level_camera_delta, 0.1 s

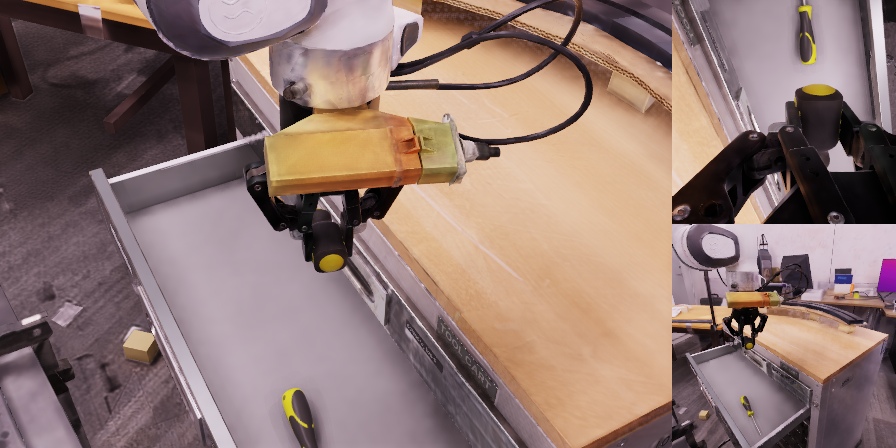R -8 489 501, -2 100 -1, -98 -2 -20, 31. Camera 539, 0 68 73, 100 0 0

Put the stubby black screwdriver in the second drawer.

R473514515501497498469
